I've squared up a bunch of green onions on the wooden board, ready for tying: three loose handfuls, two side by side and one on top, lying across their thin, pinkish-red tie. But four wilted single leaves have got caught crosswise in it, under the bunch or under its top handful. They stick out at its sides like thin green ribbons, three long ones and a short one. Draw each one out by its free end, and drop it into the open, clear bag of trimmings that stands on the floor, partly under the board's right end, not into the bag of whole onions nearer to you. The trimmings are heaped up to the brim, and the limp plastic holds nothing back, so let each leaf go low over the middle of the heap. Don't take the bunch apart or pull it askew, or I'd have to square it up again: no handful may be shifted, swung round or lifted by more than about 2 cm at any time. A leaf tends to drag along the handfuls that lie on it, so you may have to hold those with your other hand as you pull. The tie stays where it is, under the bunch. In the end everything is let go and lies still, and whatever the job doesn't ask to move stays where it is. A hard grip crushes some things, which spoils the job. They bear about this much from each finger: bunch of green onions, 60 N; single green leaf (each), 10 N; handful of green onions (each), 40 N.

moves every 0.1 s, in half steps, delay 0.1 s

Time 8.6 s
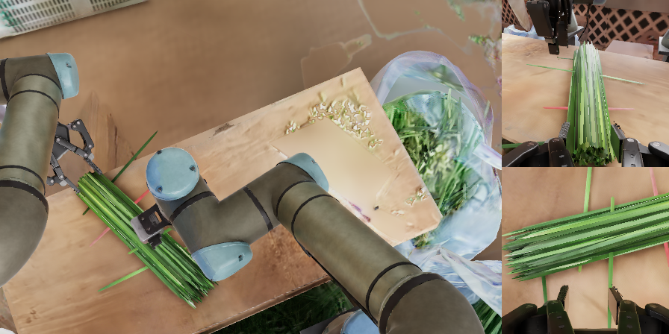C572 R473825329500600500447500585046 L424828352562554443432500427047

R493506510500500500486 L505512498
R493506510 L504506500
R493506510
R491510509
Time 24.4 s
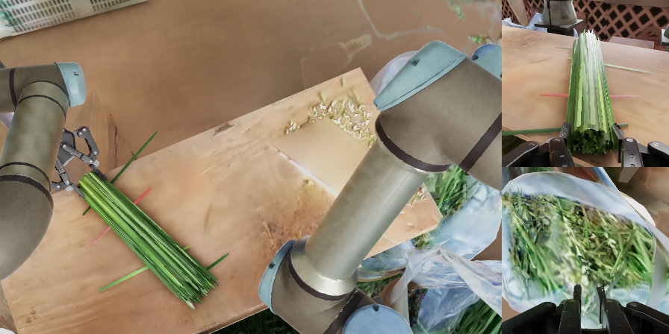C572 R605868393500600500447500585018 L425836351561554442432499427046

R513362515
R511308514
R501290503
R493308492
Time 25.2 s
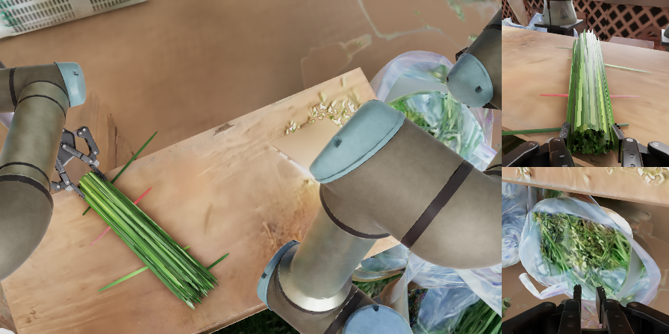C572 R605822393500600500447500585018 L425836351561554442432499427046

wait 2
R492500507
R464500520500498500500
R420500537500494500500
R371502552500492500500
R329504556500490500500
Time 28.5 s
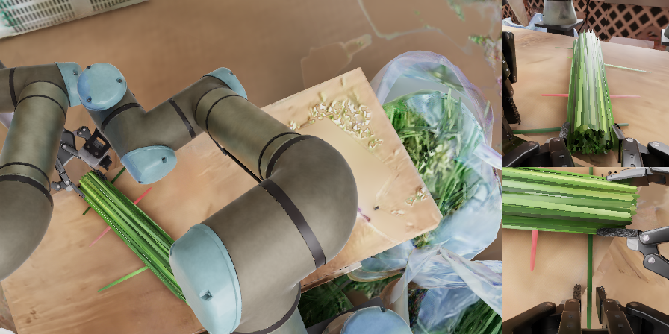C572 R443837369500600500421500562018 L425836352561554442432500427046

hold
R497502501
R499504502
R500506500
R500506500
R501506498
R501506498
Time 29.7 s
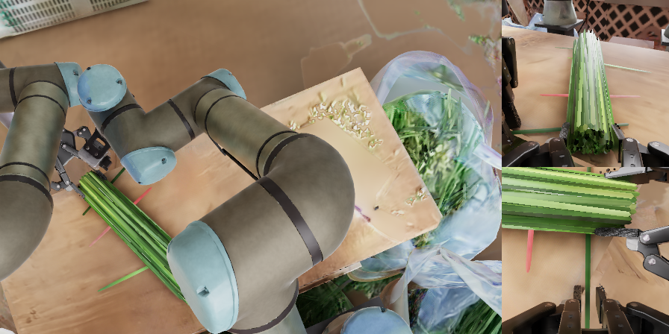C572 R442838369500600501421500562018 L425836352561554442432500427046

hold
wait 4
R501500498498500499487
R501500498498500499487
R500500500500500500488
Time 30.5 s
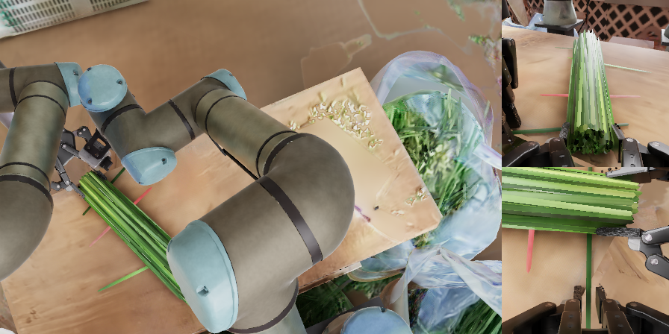C572 R443839369500600500421500562012 L425836352561554442432500427046

R500496500
R499496502
hold
hold
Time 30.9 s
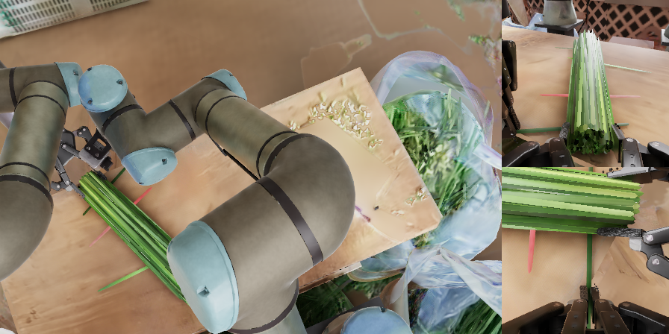C572 R443839369500600500421500562006 L425836352561554442432500427046

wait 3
R504496502
R505496503
R516496508
R525500512
R532500516
R531502515
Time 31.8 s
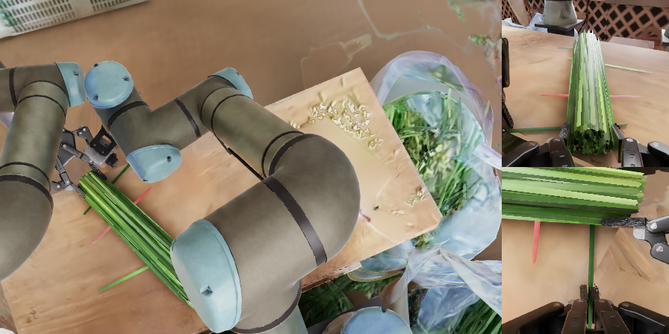C572 R445838370500600500421500562005 L425836352561554442432500427046

R531500515
R532500513
R532500513
R528502511
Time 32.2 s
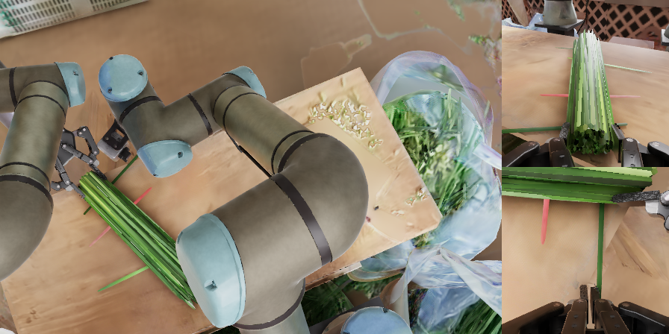C572 R451838373500600500421500562005 L425836352561554442432500427046

R527502513
R528502511
R532500513
R532500513
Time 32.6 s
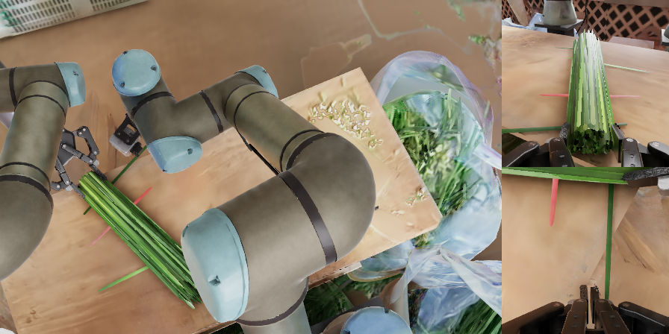C572 R456838375500600500421500562005 L425836352561554442432500427046

R531500515
R531502515
R532502513
R528502511
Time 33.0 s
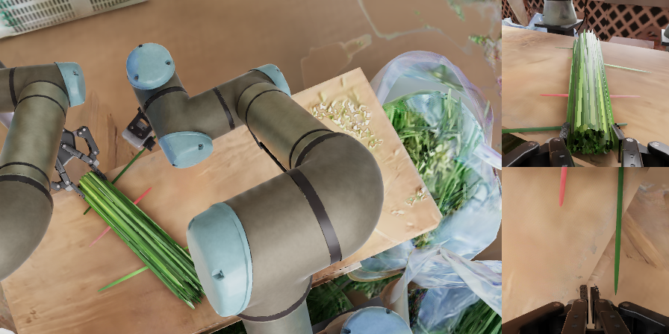C572 R462838378500600500421500562005 L425836352561554442432500427046

R523498509
R520496509
R517486506
R513478504
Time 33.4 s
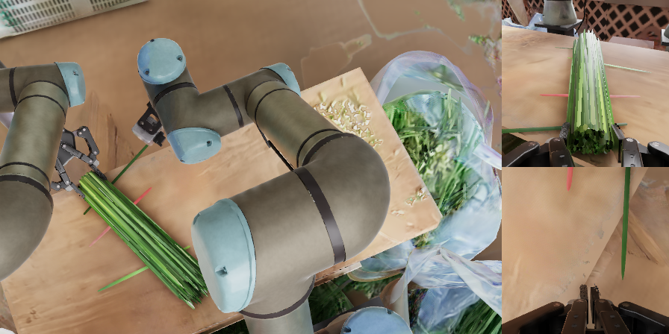C572 R465837380500600501421500562005 L425836352561554442432500427046

R510470503
R507476503
R505474503
R502472501
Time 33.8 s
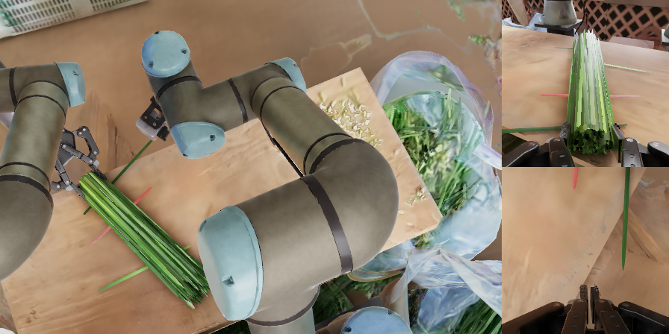C572 R468833381500600500421500562005 L425836352561554442432500427046

R502466501
R500466500
R502466501
R501466503
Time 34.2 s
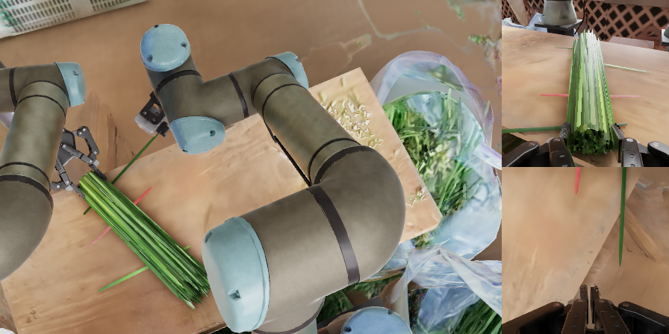C572 R468827381500600500421500562005 L425836352561554442432500427046

R501466503
R499470502
R500480500
R500494500
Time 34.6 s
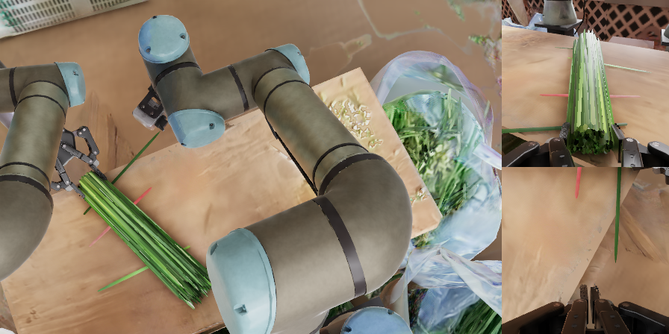C572 R468822381500600500421500562005 L425836352561554442432500427046

hold
hold
hold
R492508498498500499514
R482516496498500499506 L502500501
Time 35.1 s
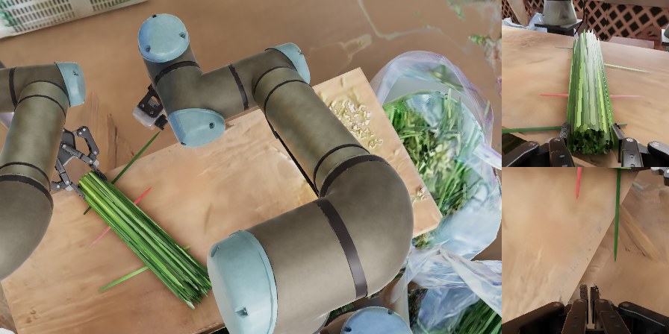C572 R468821381500600500421500562006 L425836352561554442432500427046

R475522492500500500505 L502498501
R475524492500500500494
R475524492
R479522492 L500498500
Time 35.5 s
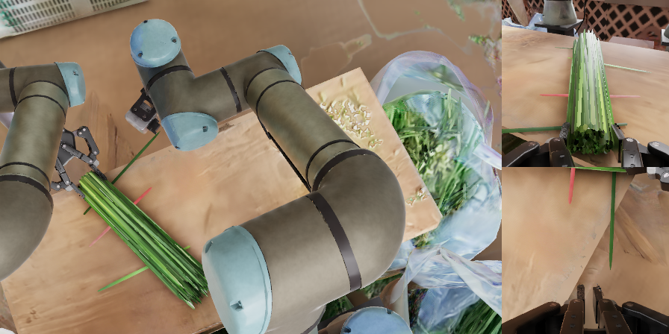C572 R464824380500600500421500562011 L425836352561554442432499427046

R478520494
R478520494
R474522494
R476520495500502500500
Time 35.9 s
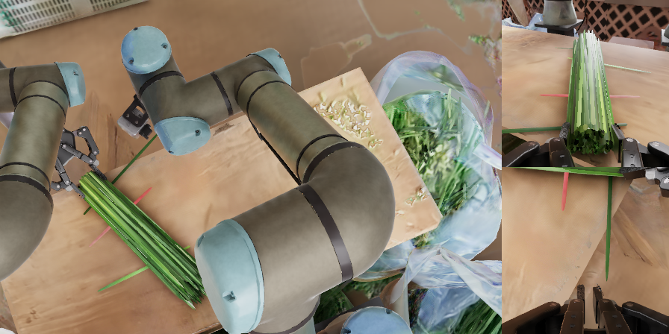C572 R460828379500600500421500562011 L425836352561554442432499427046

R478520494
R481518493
R485516495
R486514498
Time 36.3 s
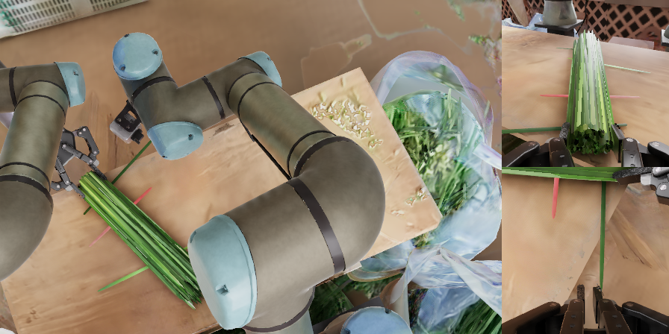C572 R457831378500600500422500562011 L425836352561554442432499427046

R486512498
R487512496
R487510496
R488510497
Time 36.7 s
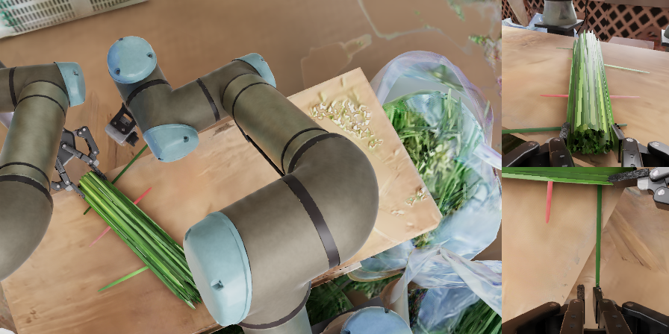C572 R455833378500600500422500562011 L425836352561554442432499427046

R488510497
R491510496
R493508497
R493508497
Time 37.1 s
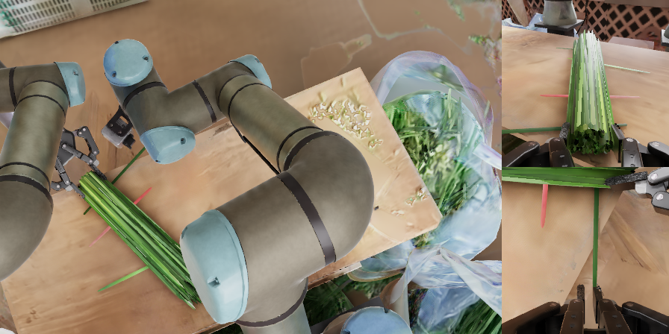C572 R453834377500600500422500562011 L425836352561554442432499427046

R492508498
R492508498
R494506499
R495506497
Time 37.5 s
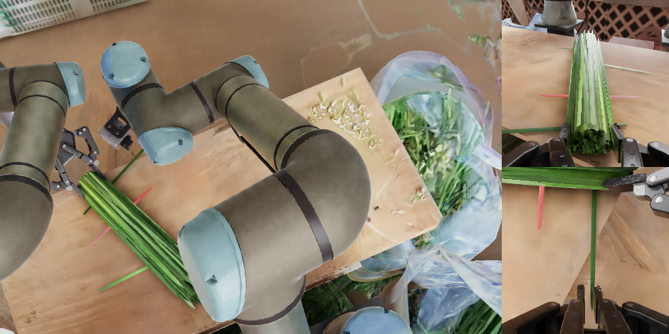C572 R452835377500600500422500562011 L425836352561554442432499427046

R495504497
R495504497
R495504497
R495506497
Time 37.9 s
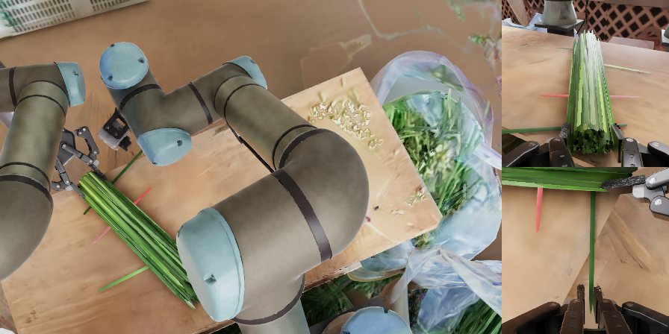C572 R451836377500600500422500562011 L425836352561554442432499427046

R495506497
R494506499
R494506499
R494506499
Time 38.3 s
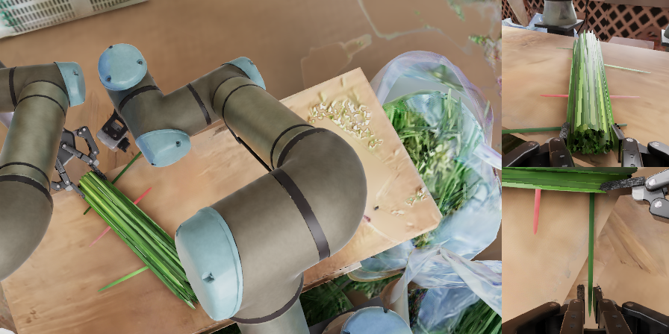C572 R450837377500600500422500562011 L425836352561554442432499427046

R496504498
R496504498
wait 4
R500502500
R500504500
R500506500
R501506498
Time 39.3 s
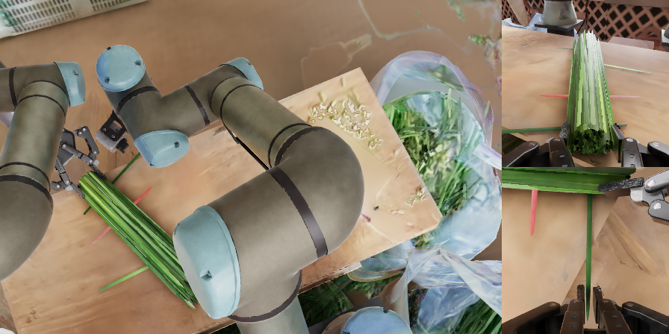C572 R450838377500600500422500562011 L425836352561554442432499427046

R501504498
R502506496
R501506498
R501506498
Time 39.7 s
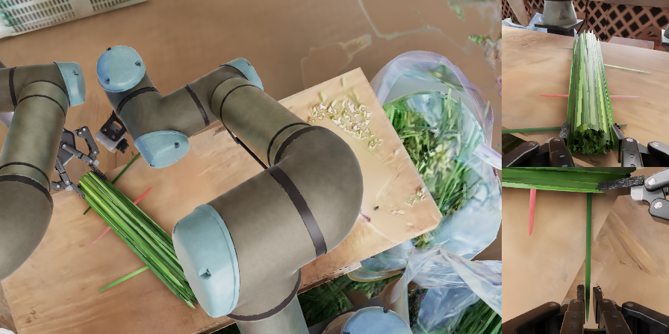C572 R450838377500600500422500562011 L425836352561554442432500427046

R501504498
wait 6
R500502500
hold
hold
hold
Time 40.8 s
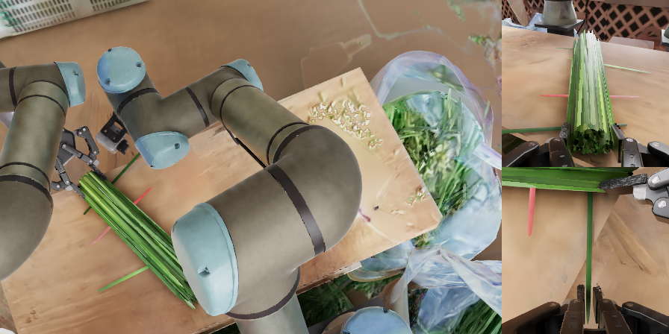C572 R450839377500600500422500562011 L425836352561554442432500427046

hold
R500500500500502500493
R500500500500502500493
R500500500500502500493
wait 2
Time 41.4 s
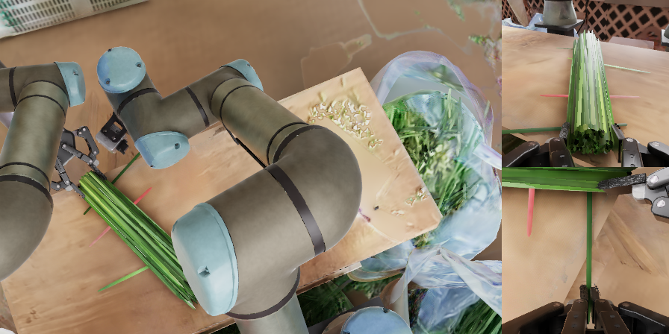C572 R450839377500600500422500563005 L425836352561554442432500427046

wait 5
R504500502
R506500505
R506500505
R505500507
R505500507
R507500508
R506500510
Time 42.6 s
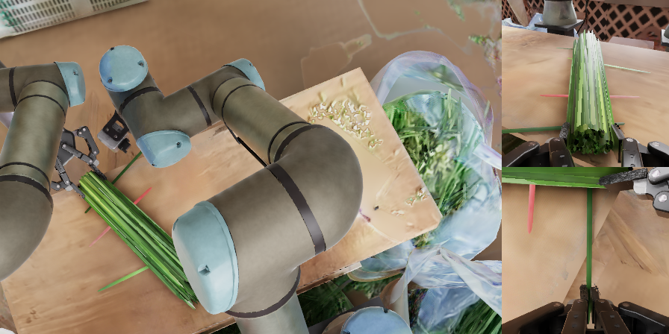C572 R450839377500600500422500563005 L425836352561554442432500427046

R506500510
R505500509
R506498510
R505498509
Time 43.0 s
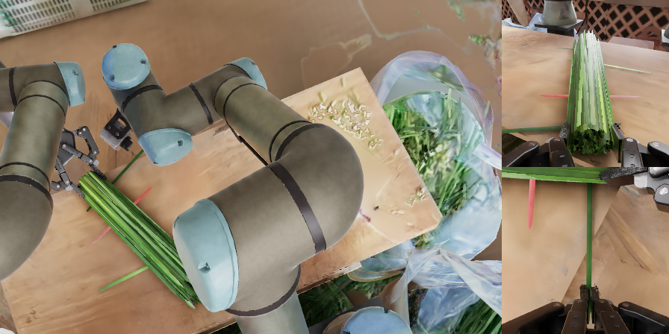C572 R451839378500600500422500563005 L425836352561554442432500427046

R505498507
R505500507
R505500507
R505500509
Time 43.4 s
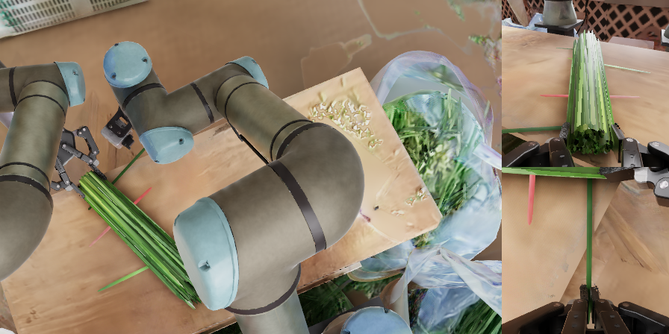C572 R452839379500600500422500563005 L425836352561554442432500427046

R504500506
R505498509
R505498507
R505498507
R503500504
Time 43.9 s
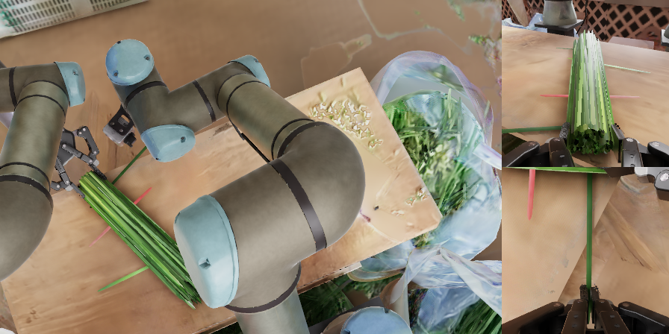C572 R453839380500600500422500563005 L425836352561554442432500427046

R501500503
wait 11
R506498510
R516498518
R521498526
R522500524
R521500526
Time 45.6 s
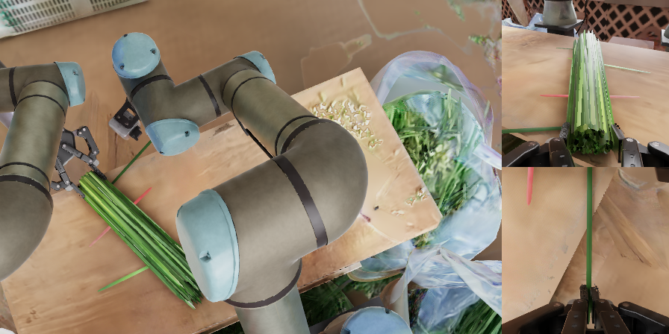C572 R456839384500600500422500563005 L425836352561554442432500427046

R520500523
R520500523
R520500523
R521500526
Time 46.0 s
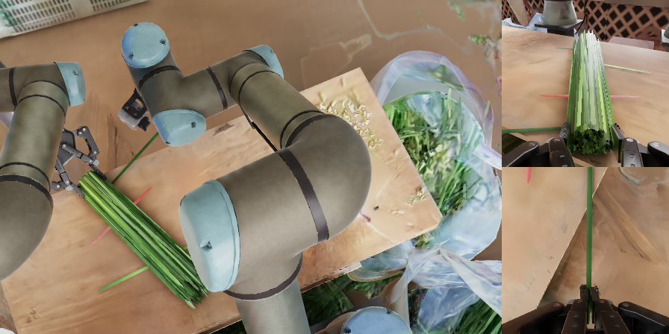C572 R459839387500600500422500563005 L425836352561554442432500427046

R521500526
R522502524
R520502523
R519498520
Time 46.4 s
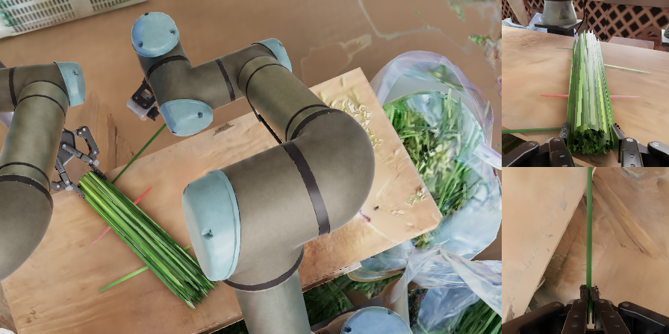C572 R463839393500600500422500563005 L425836352561554442432500427046

R517494519
R516484512
R512474508
R511466505
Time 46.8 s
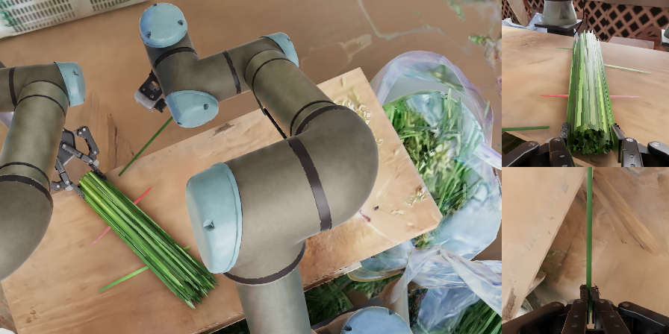C572 R466838396500600500422500563005 L425836352561554442432500427046

R509470504
R507470503
R504468500
R502462501
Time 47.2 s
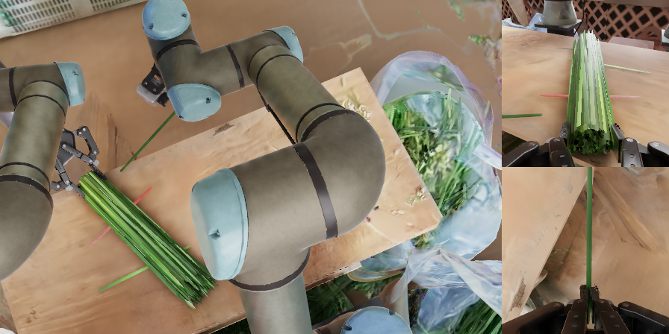C572 R467833396500600500422500563005 L425836352561554442432500427046

R502462501
R502462501
R504464502
R504464502
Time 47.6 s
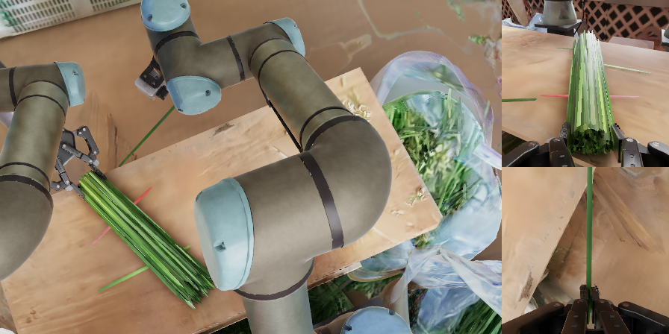C572 R468827397500600500422500563005 L425836352561554442432500427046

R502468501
R501478498
R501490498
hold
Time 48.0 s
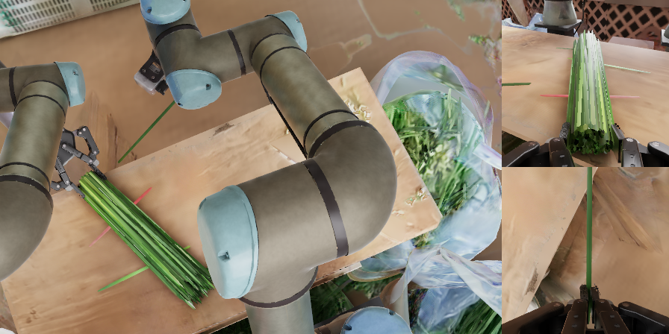C572 R468822397500600500422500563005 L425836352561554442432500427046

hold
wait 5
R512500508
R544500528
R595500556
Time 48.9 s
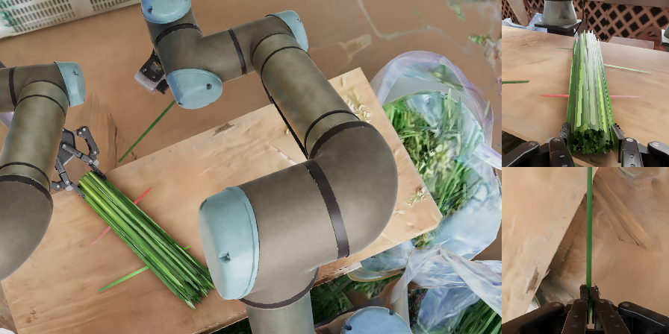C572 R469822398500600500422500563005 L425836352561554442432500427046

R648500580
R698500592
R740500592
R773500582
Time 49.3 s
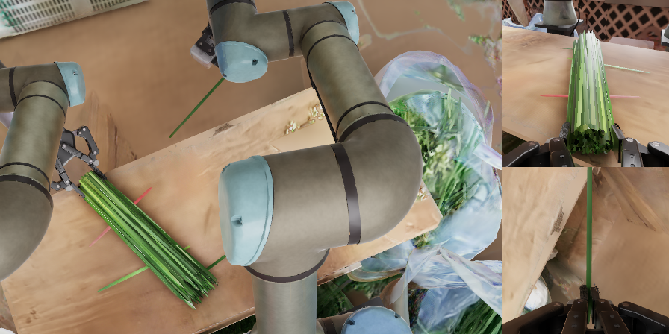C572 R497822411500600500422500563005 L425836352561554442432500427046

R797502560
R812502534
R702502514
R698502493
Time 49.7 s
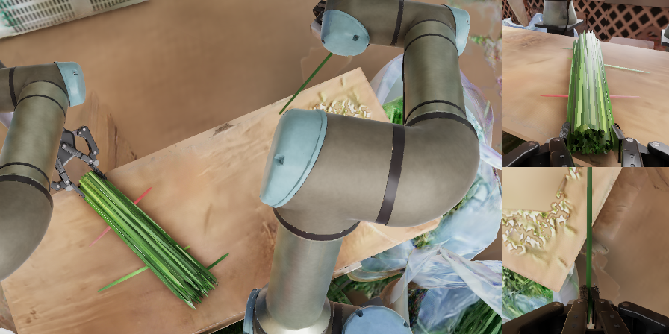C572 R549821421500600500422500563005 L425836352561554442432500427046

R711502476
R780502452
R741502440
R699502435
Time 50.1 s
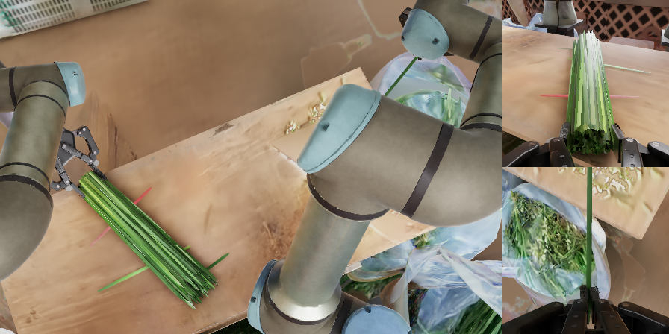C572 R589822416500600500422500563005 L425836352561554442432500427046

R649502443
R593502462
R541502484
R510502498
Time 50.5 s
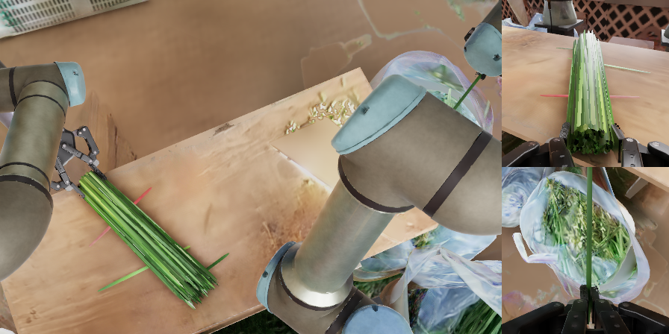C572 R613822406500600500422500563005 L425836352561554442432500427046

hold
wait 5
R505518504
R511568514
R518638522
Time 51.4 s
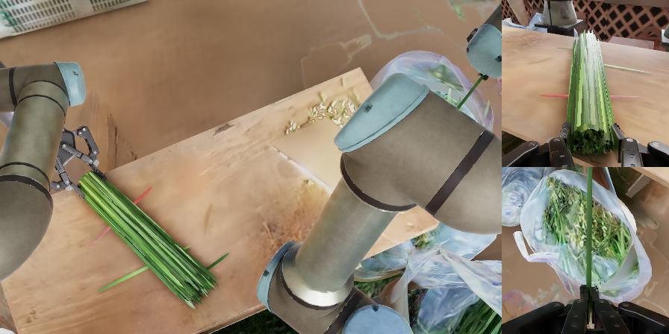C572 R615824407500600500422500563005 L425836352561554442432500427046

R516702521
R506738510
R495750493
R484730479
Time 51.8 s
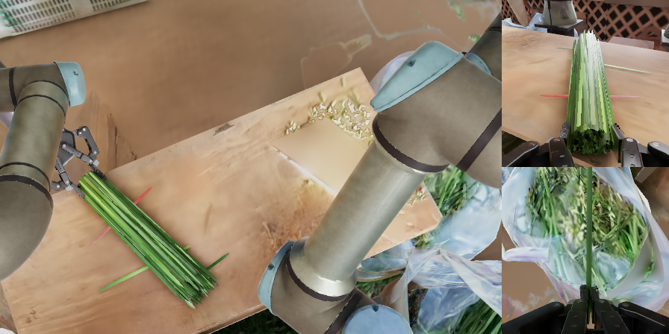C572 R618858410501600500422500563005 L425836352561554442432500427046

R478688472
R481622475
R489556486
R496514494
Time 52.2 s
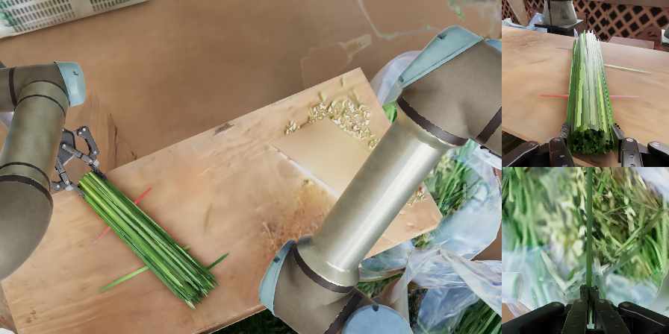C572 R615888407500600500422500563005 L425836352561554442432500427046

hold
hold
hold
R499500497500500500514 L500502500
R499498497500500500513 L500504500
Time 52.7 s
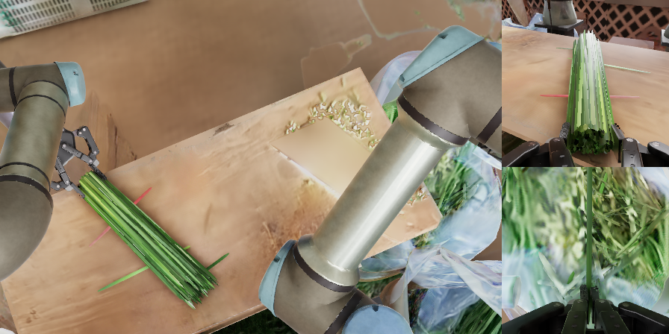C572 R614890406500600500422500563005 L425836352561554442432500427046

R500498500500500500513 L500506500
R500496500 L500506500
R502496501 L500506500
R501496503 L501506498
